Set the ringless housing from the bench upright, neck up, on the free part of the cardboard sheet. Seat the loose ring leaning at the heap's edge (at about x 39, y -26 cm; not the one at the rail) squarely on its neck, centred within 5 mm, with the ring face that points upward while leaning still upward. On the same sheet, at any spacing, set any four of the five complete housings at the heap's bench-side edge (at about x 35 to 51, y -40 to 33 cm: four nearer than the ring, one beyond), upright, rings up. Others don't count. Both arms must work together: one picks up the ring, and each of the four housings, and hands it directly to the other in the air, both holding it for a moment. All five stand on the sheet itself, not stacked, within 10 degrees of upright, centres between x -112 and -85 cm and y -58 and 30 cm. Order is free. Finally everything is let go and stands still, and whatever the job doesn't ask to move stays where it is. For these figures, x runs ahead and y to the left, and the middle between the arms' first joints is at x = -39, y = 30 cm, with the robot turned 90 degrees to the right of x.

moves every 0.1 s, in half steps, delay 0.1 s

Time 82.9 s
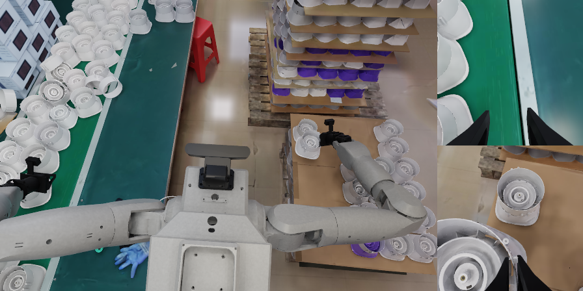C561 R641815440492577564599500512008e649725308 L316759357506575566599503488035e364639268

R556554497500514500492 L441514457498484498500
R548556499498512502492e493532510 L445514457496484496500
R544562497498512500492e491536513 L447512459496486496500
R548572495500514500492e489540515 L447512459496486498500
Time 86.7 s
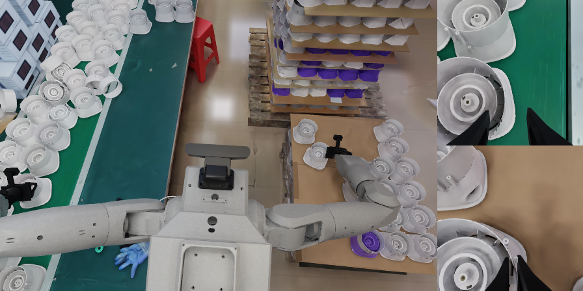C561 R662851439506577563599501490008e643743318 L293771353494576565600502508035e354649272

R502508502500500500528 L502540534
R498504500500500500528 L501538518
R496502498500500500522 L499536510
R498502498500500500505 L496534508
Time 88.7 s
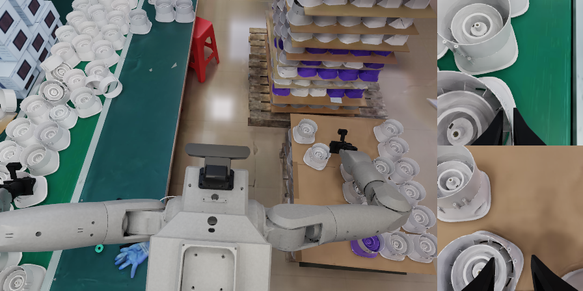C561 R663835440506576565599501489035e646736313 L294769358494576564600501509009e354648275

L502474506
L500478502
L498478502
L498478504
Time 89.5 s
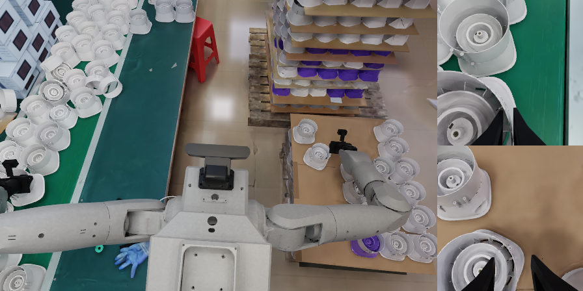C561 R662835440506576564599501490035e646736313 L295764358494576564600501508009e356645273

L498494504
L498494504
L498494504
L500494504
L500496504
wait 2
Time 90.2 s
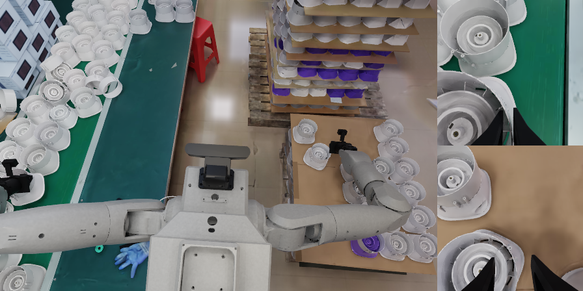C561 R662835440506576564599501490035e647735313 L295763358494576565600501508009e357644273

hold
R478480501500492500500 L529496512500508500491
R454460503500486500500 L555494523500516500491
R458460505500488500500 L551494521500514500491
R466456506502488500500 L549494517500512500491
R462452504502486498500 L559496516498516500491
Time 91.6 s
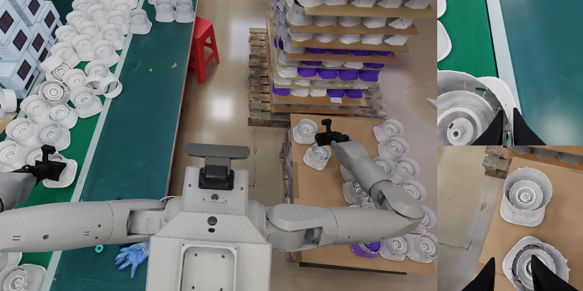C561 R630811441486577562598501522035e649727308 L333760373517576563596501474009e361638276

R440456504502482500500 L567498522500518500491
R442458504500484500500 L566498524500518500491
R440460504500484500500 L567498522500518500491
R438460504502482500500 L567500520498518500491
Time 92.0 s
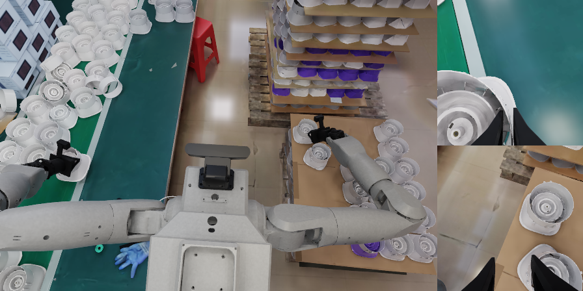C561 R618804442479577560595501533035e649725308 L346759378525576561592501461009e362637277

R436464504502482500500 L567502522498518500491
R434466504502484500500 L567502522498518500491
R432468504500484500500 L567504520500516500491
R428470504500482502500e495516514 L569504520500516500491e489510509
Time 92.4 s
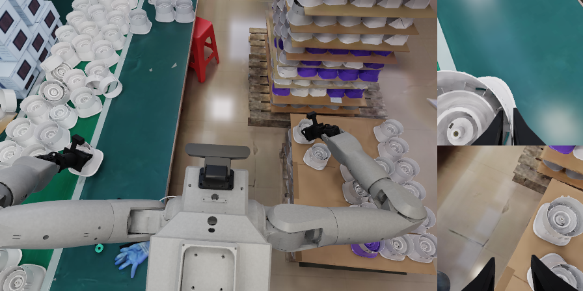C561 R607798441473577557590500543035e649725309 L359758383531576557587502450009e361637280

R424472505502482502500e495520516 L571506520498518500491
R420480499500480500500 L571506522500520500491
R419500487494480500500 L567504522500518500491
R421496493496482500500 L567508518498518498491
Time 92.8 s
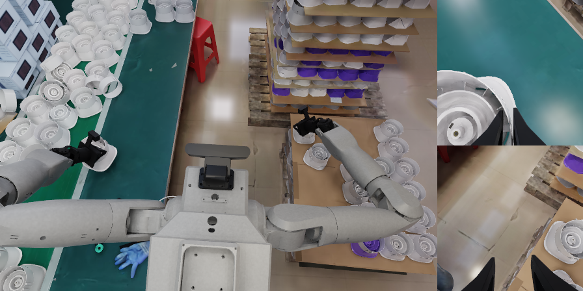C561 R592791442465577554584500554035e648727313 L373758387538576553579502439009e359639283

R426478503502482502500 L571508520498518498491
R426472505502482502500 L569510518500518498491
R428470504502484500500 L571510518500518500491
R424472503502484500500 L571512518498518500491
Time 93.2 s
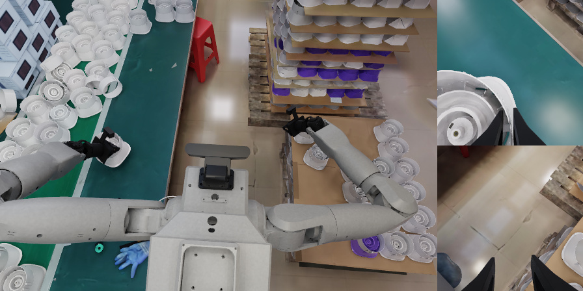C561 R579788442460577550578500563035e647730318 L387758392545576547571502430009e356641289

R424474503500482502500 L569510518498518500491
R424474503500482502500 L569512516498518498491
R424472505502482500500 L569514518500518498491
R424472503502482500500 L571514518500518498491
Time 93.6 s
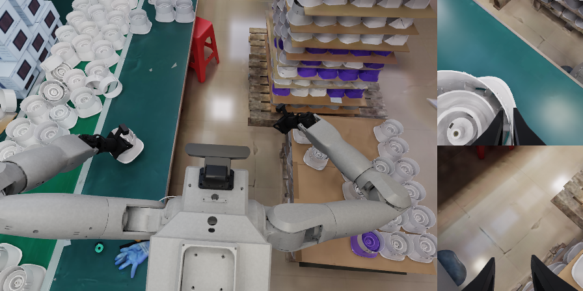C561 R565784442454577544570501572035e645732324 L401759396550576541561502421009e351646296

R424472503502482502500 L571516516498518498491
R424474503500482502500 L571514516498520500491
R428474504500482500500 L569516514498518500491
R424474503502482500500 L569516514498518498491e467560546
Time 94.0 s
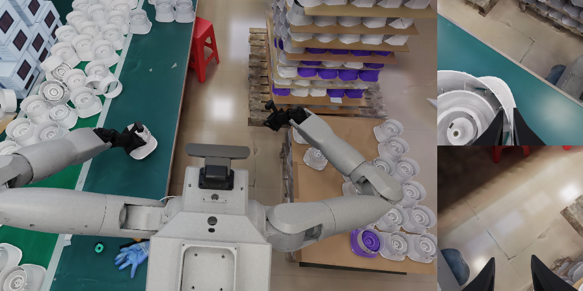C561 R551778442449577539561501579035e641734332 L415760400555576534550502413009e346653305

R424474503502482502500 L569520514498518498491e467568550
R424474501500482502500 L571518516500518498491
R426476503500484500500 L571518514498518498491
R424472503502482500500 L563520510496516498491
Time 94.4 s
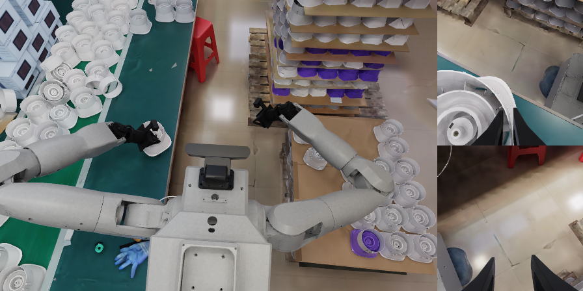C561 R537774442444577532551501586035e637735341 L431762403559576526537503407009e342664315

R452482503502488500500e486482535 L539518508496510498491
R456484505500490500500e486478535 L532520506496508498491
R476482507 L524514507498506500491
R463472512504492502500 L531508510502508498491
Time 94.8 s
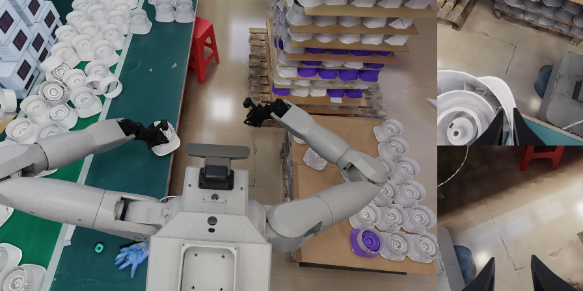C561 R528772441442577527545501589035e634734348 L439763405561576520530501405009e340671323

R468482504502492502500 L526514506498508500491
R450484501502488500500 L533514508498508500491
R468492500500492500500e490478527 L530518506498508500491e507516542
R458486503500490500500e484472535 L532518506496508500491
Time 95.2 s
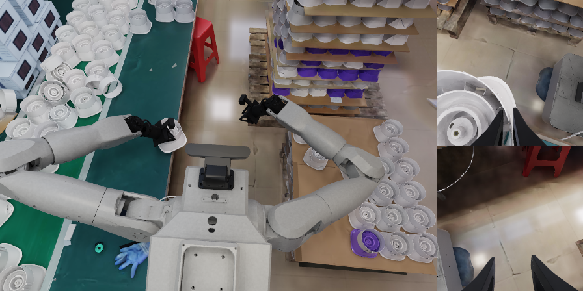C561 R520770441441577524539502592035e631732353 L446764407563576517524502403009e341673331

R470478508502494502500 L526518506496508500491
R459468515506490502500 L530516506498510502491
R466484504502492502500 L528514506498508502491
R452484501500488500500 L539512510498510500491
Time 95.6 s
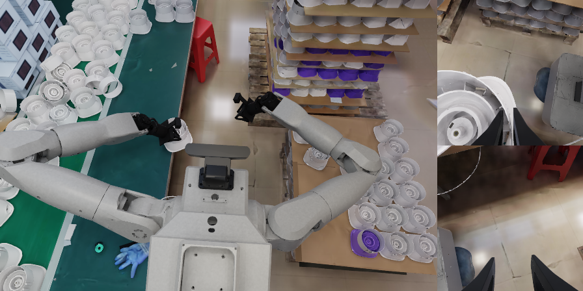C561 R514766442439577522534500594035e628729358 L452766408564576512518501402009e345673340

R466490500500492500500e485472525 L529514508498508500491
R456484503502490500500e480466533 L539516512500512502491
R442466508504486502500 L553514515500514502491
R428458510504482502500 L567514520500518500491
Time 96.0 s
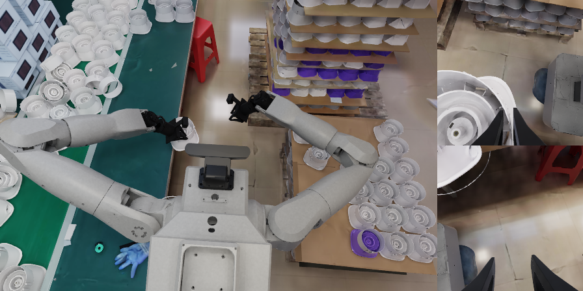C561 R506765442439577516528501596035e624725364 L461766411565576507510501400009e352669351

R420468503502482502500 L565520516498518502491
R426474501502484502500 L551522513498516502491
R440482500502486502500e462470540 L539518510498512502491
R452484503500488500500e468464534 L529512508498508502491e548474539
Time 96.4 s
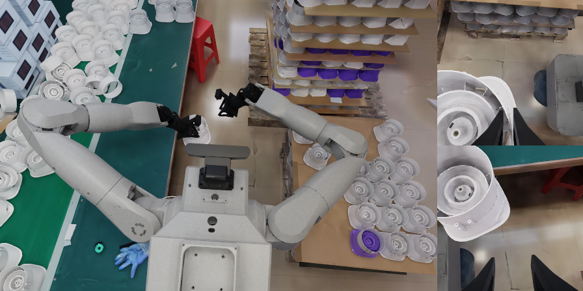C561 R492760441436577510516501599035e616722373 L473769413564577499498501400009e363665364

R462478504502490500500 L523506509500506500491e546470531
R466474508504492502500 L521502509502506502491
R476486503502494502500 L517496509
R480494503 L506498508
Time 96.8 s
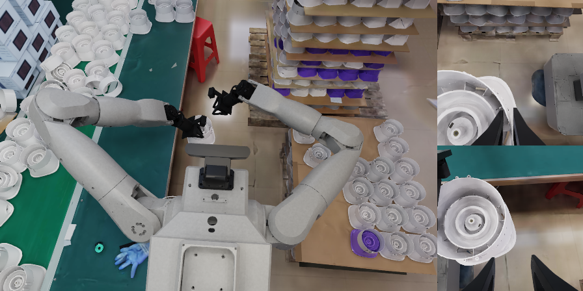C561 R486757442436577507511500599035e612718377 L477770414564577497494501400009e370662369

R484496503500496500500e489482511 L498502504e520478507
R482494501e487480513 L498502502e524474505
R482488503502496502500 L498500504
R480484501502494502500 L506488508
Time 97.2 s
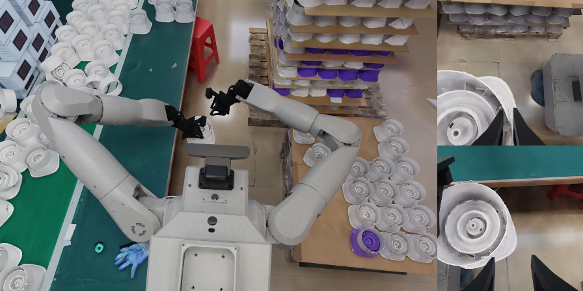C561 R484757442436577506509501600035e610716379 L477771414564577496494499400009e372659370

R484490503 L500494506
R488494503 L498496506e512486501
R494498502 L498496506e512486501
L498496506
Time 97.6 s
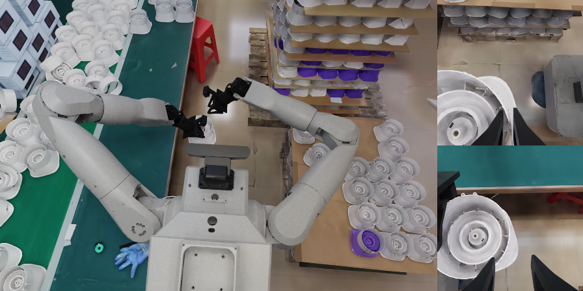C561 R482756442436577505508500600035e608715380 L477771414564577496495499400009e374658370

L502494506
L500494506
L500496506
L498496504
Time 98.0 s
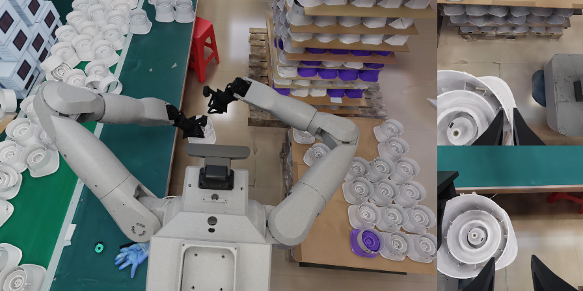C561 R481755442436577505508500600035e607715381 L477771414564577497495500400009e375657371

L498496504
L500496504
L500498502
L500498504
L500498502
L500496502
L500496504
L498498502
L500498502
L500498502
R476516497 L500498502
R454532495
R453532491
R459538486
R470536494
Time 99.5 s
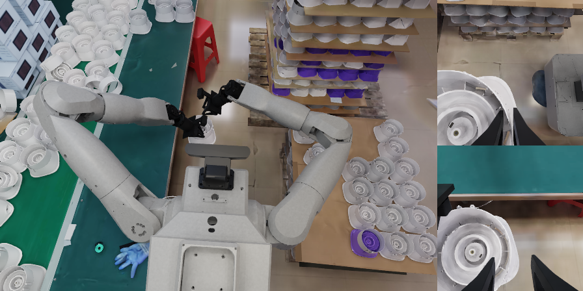C561 R473760441436576504506499600035e603718384 L477771414564577497495500400009e375657371

R474534498
R480530497
R486524499
R490520497
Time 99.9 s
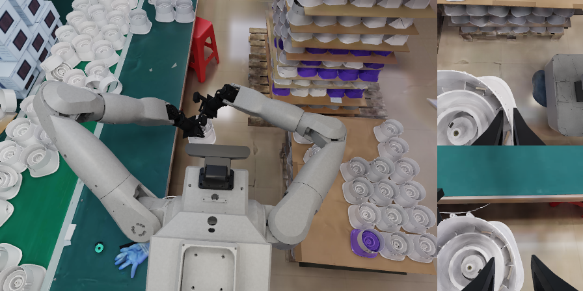C561 R469765441436577505507500600035e600721385 L477771415564577497495500400009e375657371

R496518500
R498520500
R498516500
R498516498
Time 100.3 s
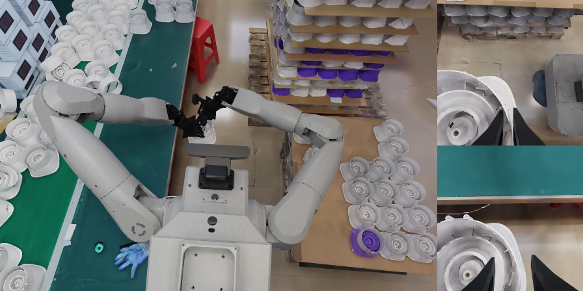C561 R469768441436576505507500600035e599723386 L477771415564577497495500400009e375657371

R498516500
R498512502
R500508500500500500465
R500504500500500500465
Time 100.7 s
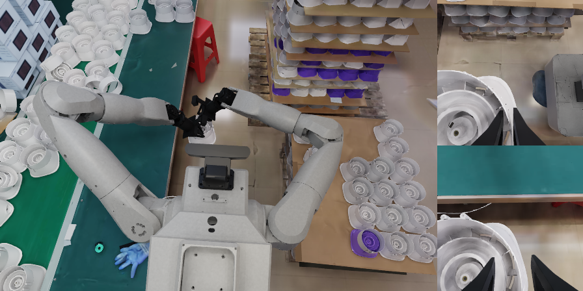C561 R468770441436576504507500600021e598723386 L477771415564577497495500400009e375657371

R500502500500500500479
R500502498498500500491
R500502498498500500491
R502502498498500500491
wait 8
L500498500500502500527
L500500502500502500527
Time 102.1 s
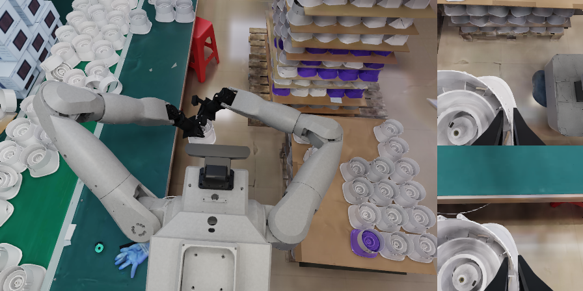C561 R468770441436576505507500600010e598724386 L477770414564576497495500400014e375657370

L498500502500500500522
R498496504 L496504496498500502505
R498494506 L498506494
R498494504 L498506494
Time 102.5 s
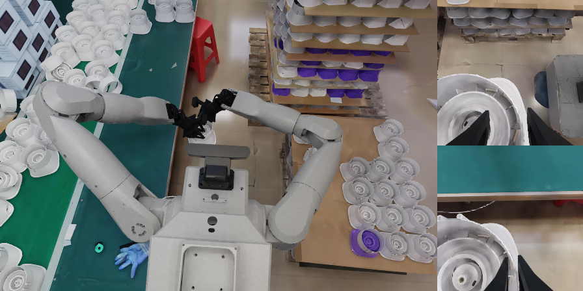C561 R468773440436577503507502600010e598725385 L477769416565576498495502400035e374656369

R500494504 L496506494
R500494504 L496506494
R500494504 L498506494
R506510504502506500491 L488478495498492502500
R514526503502510500491 L478450497498484502500
R512522497500506500491 L482452501500488500500
R540524492496510500491 L468462500500488500500
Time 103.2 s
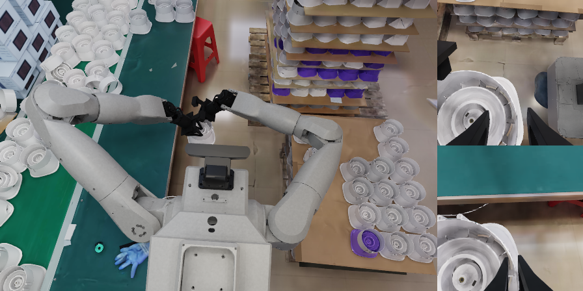C561 R469774441436576507511499599010e601726384 L475761418565576503502503400035e370654364

R564516496500514500491 L444476495496484502500
R578512497500516500491 L432472496496482500500
R584512499500518500491 L434466500500484498500
R580510495500518500491 L434468498500484500500
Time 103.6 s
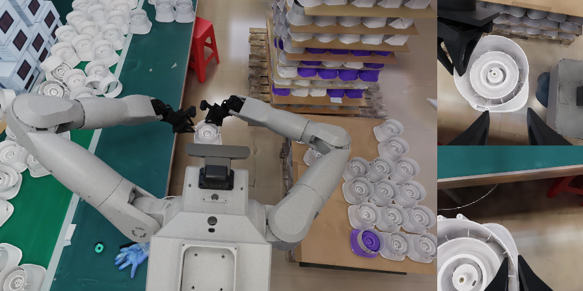C561 R482777441437576514521499598010e609728377 L463756418564576510513502401035e362653352

R573512488498516500491 L435474492500484500500
R573516488498516500491 L433480490500484500500
R575518485498516500491 L431486488500482500500
R575518483498516500491 L431490488498482500500
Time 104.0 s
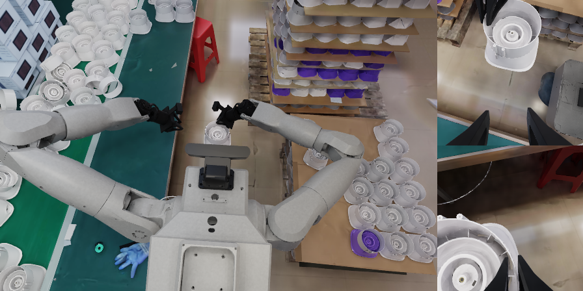C561 R495779439439576520531500595010e620730367 L448753417562576518526501403035e353654338

R575518483500518500491 L435490486500482500500
R575518481500518500491 L437494486500484500500e464522430
R547512483498510500491 L461496488500490500500e475518451
R545514485498510500491 L459496490500490500500
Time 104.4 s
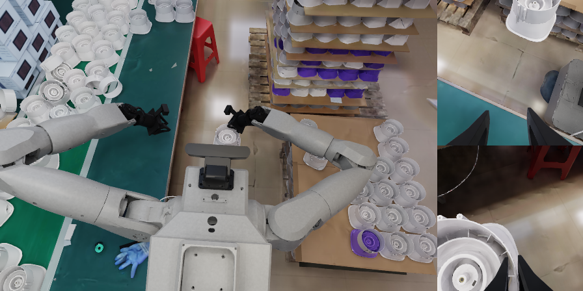C561 R510783436442577527542500591009e628731357 L436752415560576525537501407035e347657325

R553514483500514500491 L445502483498486500500
R563514476500516502491 L429502482500482502500
R575518479500516500491 L433496486502484502500
R577522479498518500491 L435494486500486500500
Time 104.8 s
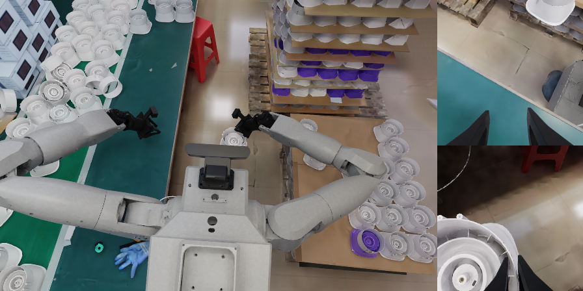C561 R520785433445577532550500587009e635731348 L423754412557576531547501412035e345657315

R573518476498518500491 L431496484500484500500
R569518474500516502491 L431498484500484502500
R571518478500516500491 L431498486500484502500e507482449
R573518478500516500491 L431498486500484502500e507484453
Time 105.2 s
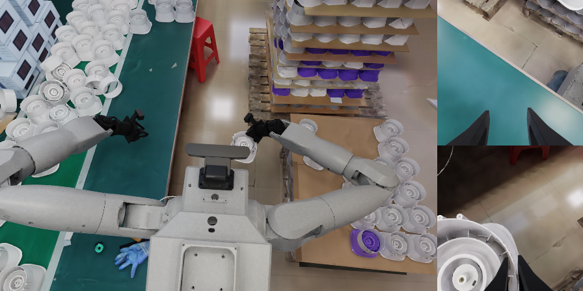C561 R534788429449577538560500580009e641729335 L410754409553576537556501417035e346653305

R571518476500516500491 L429500484498482500500
R569518476500516502491 L429500486498482500500
R571520476500518500491 L425498487500482502500
R571520476500518500491 L427500484500484502500
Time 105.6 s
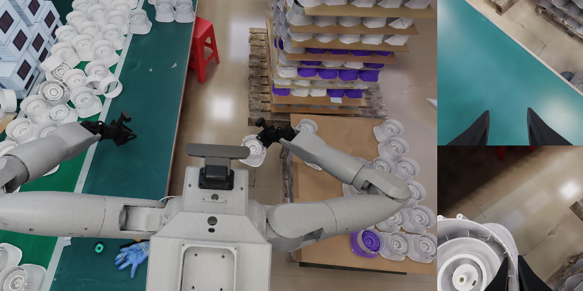C561 R547792425453577544569500573009e646727323 L396755407549576544566501425035e348650298

R571518476500516500491 L427502482498484502500
R571518476498516500491 L427502484498482502500
R569518476498516500491 L429502484500482500500
R571518476500516500491 L429504482500484500500
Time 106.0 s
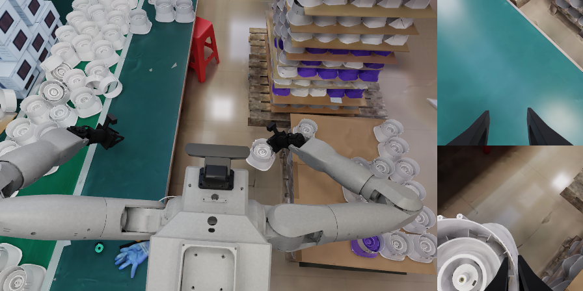C561 R561795421459577548576500565009e649724312 L382755404543576549574501433035e350647292

R571518476500518502491 L427504482498484500500
R571518476500518502491 L427504482498484502500
R571518476500516500491 L427504482498482502500
R571518476500516500491 L427504480498480500500
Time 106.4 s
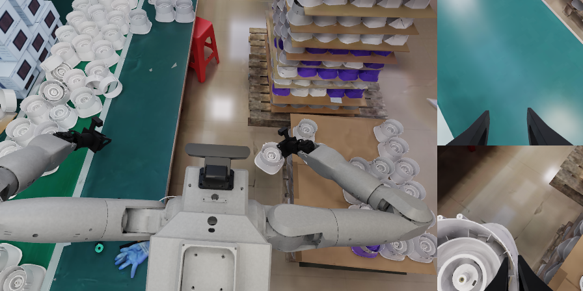C561 R574798416464577553583501556009e651720301 L367756401537576554582501442035e352646288

R571518478500518500491 L429504480498482500500
R573520478500518500491 L429504480498482500500
R575520477500518498491 L427504480498480500500e501504480
R575518475500518498491 L427506478498480500500e501506480
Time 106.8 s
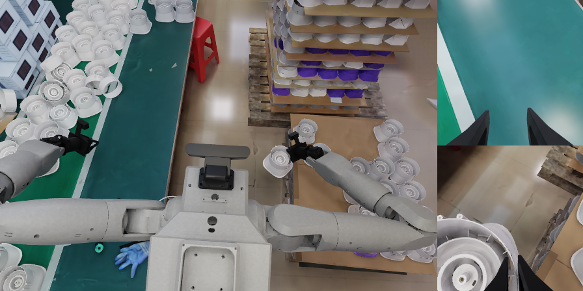C561 R587802412470577557589501546009e651717293 L353757398530576558589501454035e353646285

R573518476500516500491 L429506480500482500500
R575518477500518500491 L429506480500480500500
R575518477500518500491 L429508478498480500500
R571518476500516500491e498470474 L431506480498482500500
